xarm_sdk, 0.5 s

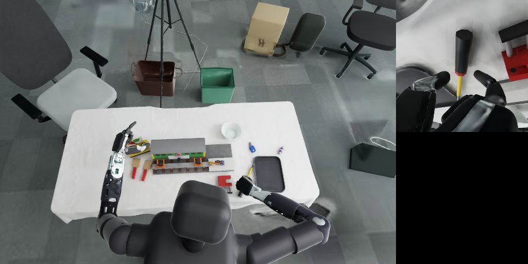R 298 -249 29, 46 -17 -87, 33 94 -1, 36, tips 17 13 127, 21 78 147, 6 39 86, -11 34 83, -29 33 81. L 457 279 247, 73 -66 -19, 64 56 52, 97, tips -35 -22 121, -43 99 140, -11 34 85, 6 36 82, 22 39 80. Camera -10 -12 1197, 46 2 -89, 7 -100 2
right.set_servo_cartesian([297.8, -249.4, 29.1, -179.3, 29.3, 161.1])
right.set_gripper_position(303)
right.move_thumb(17.0, 12.5, 127.3)
right.move_index(21.1, 77.7, 147.4)
right.move_middle(5.8, 38.5, 86.4)
right.move_ring(-11.3, 34.4, 82.8)
right.move_little(-28.5, 32.6, 80.7)
left.set_servo_cartesian([457.1, 278.8, 246.7, 110.0, 56.4, 64.5])
left.set_gripper_position(850)
left.move_thumb(-34.6, -22.5, 120.9)
left.move_index(-42.7, 98.6, 139.5)
left.move_middle(-11.5, 34.3, 84.6)
left.move_ring(6.1, 36.2, 82.4)
left.move_little(22.0, 38.5, 79.6)

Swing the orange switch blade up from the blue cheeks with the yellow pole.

right.set_servo_cartesian([293.9, -249.7, 27.3, -178.8, 49.8, 160.1])
right.set_gripper_position(370)
right.move_index(21.1, 77.6, 147.3)
